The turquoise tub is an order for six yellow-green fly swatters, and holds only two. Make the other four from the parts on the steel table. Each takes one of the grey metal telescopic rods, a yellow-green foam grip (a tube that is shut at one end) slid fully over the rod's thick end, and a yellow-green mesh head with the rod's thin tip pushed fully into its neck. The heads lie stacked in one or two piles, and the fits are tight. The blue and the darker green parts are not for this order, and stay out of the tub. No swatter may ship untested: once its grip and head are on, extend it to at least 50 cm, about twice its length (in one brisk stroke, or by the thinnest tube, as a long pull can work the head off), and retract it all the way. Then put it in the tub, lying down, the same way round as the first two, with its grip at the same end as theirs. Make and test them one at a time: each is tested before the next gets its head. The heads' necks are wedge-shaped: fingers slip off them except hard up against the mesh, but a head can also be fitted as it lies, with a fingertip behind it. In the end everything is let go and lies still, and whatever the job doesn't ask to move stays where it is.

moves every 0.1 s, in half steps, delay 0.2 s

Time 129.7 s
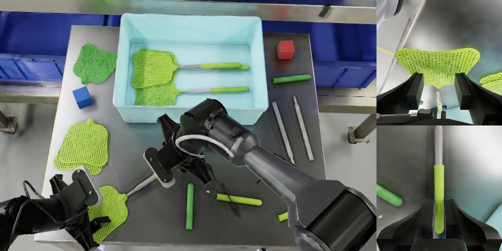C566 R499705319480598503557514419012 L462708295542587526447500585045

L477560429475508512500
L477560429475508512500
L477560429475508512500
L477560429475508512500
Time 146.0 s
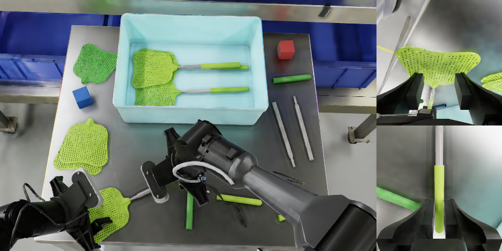C566 R502706312488599508543512411012 L462708295543586528446500584046

R442482472497502518490 L482550445479506509500
R440480470497500518490 L482548447479504509500
R438478470497500520490 L485546449481504509500
R438478468495500520490 L485546451481504509500
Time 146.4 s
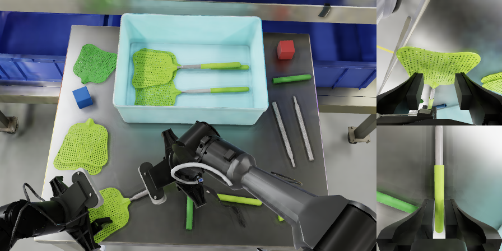C566 R501706311487599508543513410012 L462708295543586528446500584046

R438478470497500520490 L483546451481504509500
R438478470497500520490 L483546449480504507500
R438478470495500520490 L483548449481504509500
R438478470497500520490 L483546449481504509500
R438478470497500520490 L485546449481504509500
R438478470497502520490 L483548449481504509500
R438478470497500520490 L483548449481504509500
R438478470497500520490 L483546449481504509500
R438478470497500520490 L483546449481506509500
R438478470497500520490 L483548449481504509500
R438478470497500520490 L483546449481504509500
R438478470497500520490 L483546449481504509500
R434478466495500522490 L482550445479506509500
R429476465495500522490 L482552441477506510500
R425476463496500524490 L482554439475506510500
R421476461496500526490 L480556437475506510500
R421476461496500526490 L480556437475506510500
R421476461496500526490 L482556437475506510500
R421476461496500524490 L482556437475506510500
R421476463496500524490 L482556437475506510500
R421476461496500526490 L482556437475506510500
R423476461496500526490 L482556437475506510500
R423474463496500524490 L482556437475506510500
R423476461496500524490 L482556437475506510500
R421474461496500526490 L482556437475506510500
R421474463496500524490 L482556437475506510500
R421474463496500524490 L482556437475506510500
R423474461496500526490 L482556437475506510500
R423474461496500526490 L482556437475506510500
R423474461498500526490 L482556437475506510500
R436478468497500520490 L485540449480504507500
R448482475497500516490 L489524463484504505500
R463486480499498512490 L492508474490502505500
R475490488499498508490 L497492488496502502500
R488494495500500504490 L480474495498494502500
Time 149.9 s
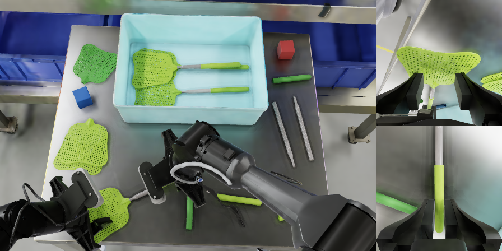C566 R500706311486599507542512410012 L462708295543586528445501584046

R502496500500500500490 L462456505500486502500
R504468500 L430436509502472504487
R506440500 L406428508502464506487
R512414501504504504490 L412440502500466506487
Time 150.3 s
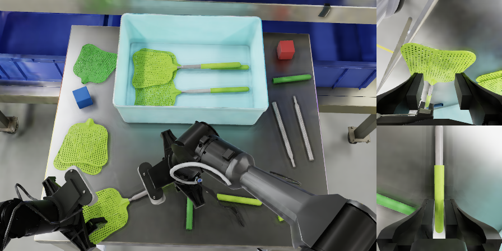C566 R500706311486599507543512410012 L459704294541587528441502581043

R514396503509510509490 L430454499498474506493
R510394501511512515490 L450468497498482506500
R515396507515520521490 L470480498498488504500
R519396509520526525490 L484490499500494502500
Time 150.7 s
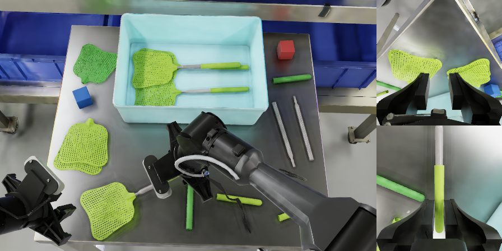C566 R504698313488599509542513410012 L446695296533588535427500568028

R517414507518524523490 L494496500
R517418515520524525490 L496498500
R516418527524526526490
R512422529524524526490
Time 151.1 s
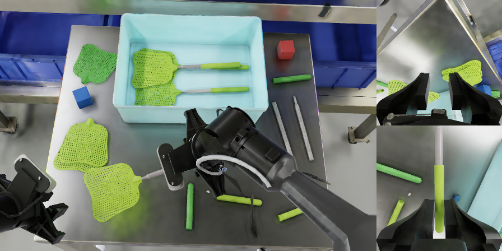C566 R510685315484597519530524408012 L443693295531588535424500566027

R509428547522522525490
R508438564520520525490
R511438577520518525490
R498444560520512523490
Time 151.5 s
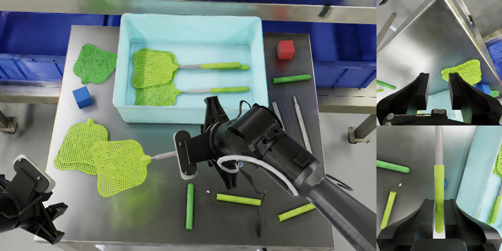C566 R516678320481594529519532407012 L443693295531588536424500565027

R490454565517508519490
R487464573513504519490
R490466591513504519490
R485466571513504519490
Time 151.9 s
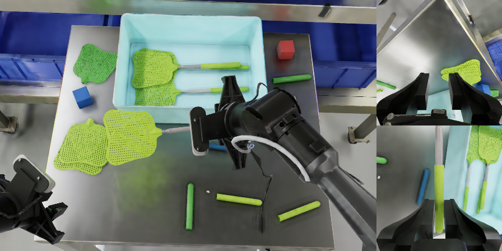C566 R521675331480591536511538408012 L443693295531588536424500565027

R483464571515504519490
R485462579515504519490
R488460593515504519490
R485458573515504517490
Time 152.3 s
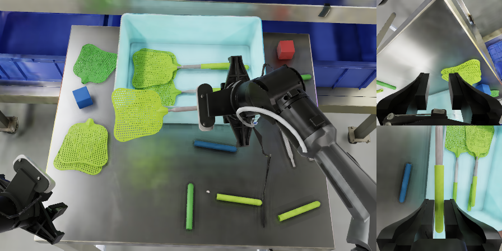C566 R523676341480591537508539408012 L443693295531588536424500565027

R487456571515504517490
R487454573515504519490
R492454587515506519490
R488454565513504517490
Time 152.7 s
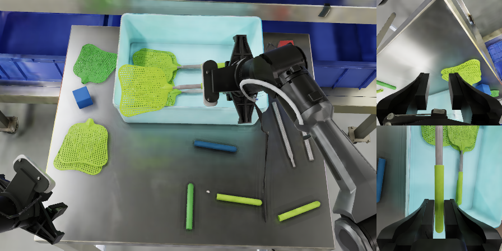C566 R526676353479589540506542409012 L443693295531588536424500565027

R488456565513504517490
R489454571515504517490
R492452583517504519490
R488450561517504517490
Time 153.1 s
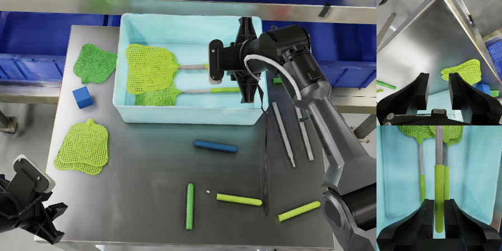C566 R528678365479588542503543410012 L443693295531588536424500565027

R483474541515502517490
R476496526515500517490
R472514528517500517490
R472496526519500517490
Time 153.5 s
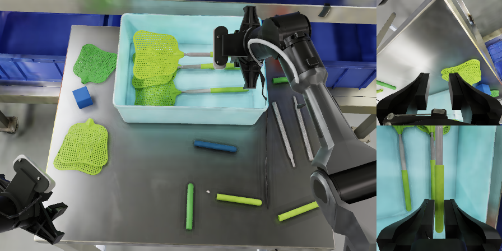C566 R531683374479588542501543410012 L443693295531588536424500565027

R472490524519502517490
R471480520519502517490
R469480520519502517490
R469476520519502517490
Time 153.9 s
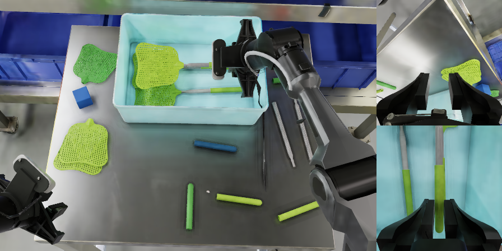C566 R532694375479588541502543410012 L443693295531588536424500565027

R471468520519504517490
R471460520517504517490
R471456520517504517490
R471454520517504517490
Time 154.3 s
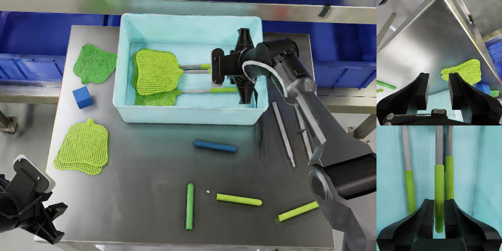C566 R531700375478588542502543410012 L443693295531588536424500565027

R471454518519504517490
R473454520519504517490
R473454520519504517490
R473448520517504515490
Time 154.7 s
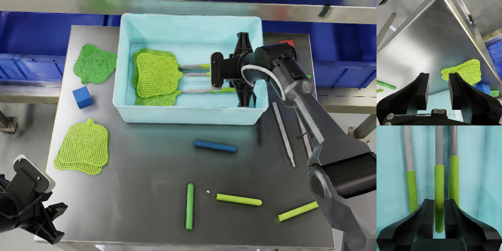C566 R531704375478588542501543410012 L443693295531588536424500565027

R473444520517504515490
R473440520517504515490
R473440520517502515490
R473440520517502515490
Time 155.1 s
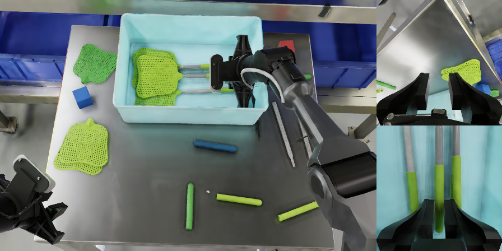C566 R531705375478588542501544410012 L443693295531588536424500565027

R473438520517504515490
R479444515515504513490
R483452511511502509490
R486466507507502508490
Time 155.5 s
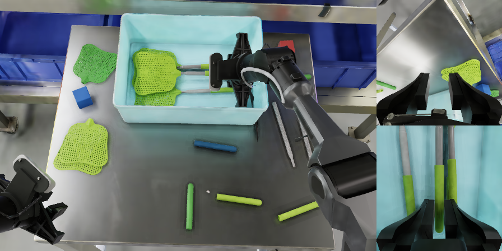C566 R530702376475585546499547412012 L443693295531588536424500565027

R490482503
R494492500
R498496502
hold
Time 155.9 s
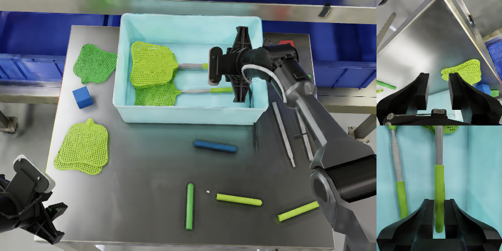C566 R528698377473583548497549413012 L443693295531588536424500565027

hold
hold
hold
hold
